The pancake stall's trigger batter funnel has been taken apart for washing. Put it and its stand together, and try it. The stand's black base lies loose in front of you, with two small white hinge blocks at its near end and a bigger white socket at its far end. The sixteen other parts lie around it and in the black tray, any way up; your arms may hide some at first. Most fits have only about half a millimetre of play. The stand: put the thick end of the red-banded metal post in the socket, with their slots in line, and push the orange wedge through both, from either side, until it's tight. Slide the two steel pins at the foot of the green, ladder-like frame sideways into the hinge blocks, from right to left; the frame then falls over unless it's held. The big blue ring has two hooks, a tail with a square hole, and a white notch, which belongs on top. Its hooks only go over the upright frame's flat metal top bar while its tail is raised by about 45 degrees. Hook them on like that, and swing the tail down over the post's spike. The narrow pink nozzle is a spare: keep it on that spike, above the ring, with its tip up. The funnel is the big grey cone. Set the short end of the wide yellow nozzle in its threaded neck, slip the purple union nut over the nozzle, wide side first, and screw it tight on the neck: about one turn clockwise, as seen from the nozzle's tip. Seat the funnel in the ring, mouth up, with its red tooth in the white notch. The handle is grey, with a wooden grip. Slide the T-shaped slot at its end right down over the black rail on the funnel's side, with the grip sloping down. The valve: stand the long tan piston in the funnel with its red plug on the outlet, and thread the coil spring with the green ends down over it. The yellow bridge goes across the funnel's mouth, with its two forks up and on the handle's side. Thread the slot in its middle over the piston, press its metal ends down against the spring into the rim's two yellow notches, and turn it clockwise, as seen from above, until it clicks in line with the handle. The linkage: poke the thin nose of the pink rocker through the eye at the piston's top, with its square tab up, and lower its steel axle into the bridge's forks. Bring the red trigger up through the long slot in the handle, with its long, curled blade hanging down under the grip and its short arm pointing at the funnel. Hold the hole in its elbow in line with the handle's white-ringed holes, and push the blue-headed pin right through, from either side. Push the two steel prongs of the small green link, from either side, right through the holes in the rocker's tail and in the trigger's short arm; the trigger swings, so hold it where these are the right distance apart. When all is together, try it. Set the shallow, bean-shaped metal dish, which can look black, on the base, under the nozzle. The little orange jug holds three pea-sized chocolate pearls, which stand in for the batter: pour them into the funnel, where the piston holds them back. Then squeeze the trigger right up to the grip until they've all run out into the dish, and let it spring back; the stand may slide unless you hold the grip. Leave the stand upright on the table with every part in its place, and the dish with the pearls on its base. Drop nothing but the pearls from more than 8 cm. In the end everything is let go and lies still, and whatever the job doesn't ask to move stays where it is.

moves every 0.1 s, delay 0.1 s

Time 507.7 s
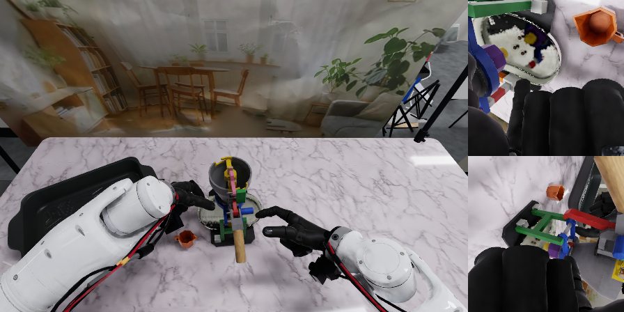C548 R519639312400502492505432427085e594609212 L481647337585552502459565564051e403605251

R500502499
R500502499
R500502499
R500502499
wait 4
L488495499
L476490497
L473488498
L479489498
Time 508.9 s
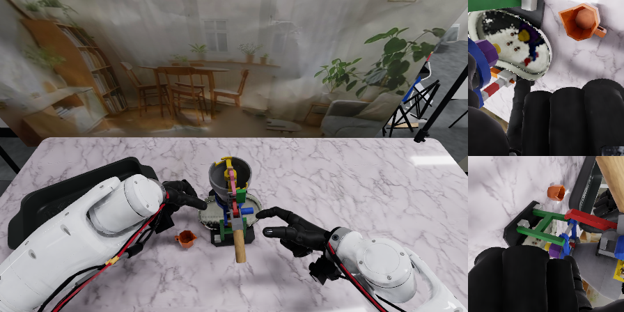C548 R519639312400502492505432427085e594609212 L474645336585553502458565564051e399602250

L484491498
L491494499
L493496498e498501493
L492495498e497501492
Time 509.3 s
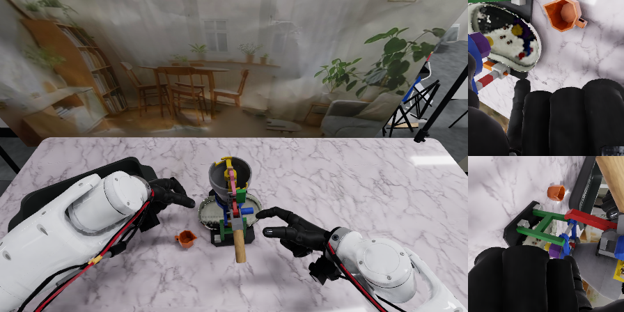C548 R519639312400502492505432427085e594609212 L469643335585553502459565564051e395600247

L491495499
L492495500
L494496499
L494496499
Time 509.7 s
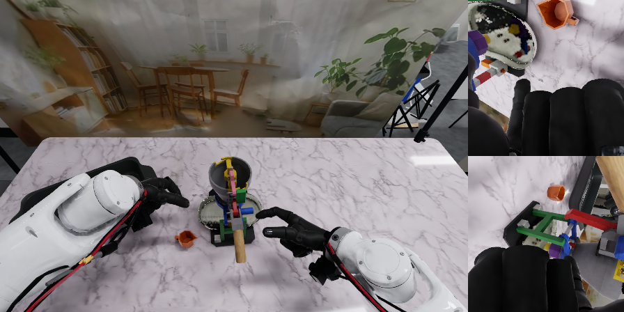C548 R519639312400502492505432427085e594609212 L465641335585553502458565564051e394599245

L494496499
L496497499
L498498499
hold
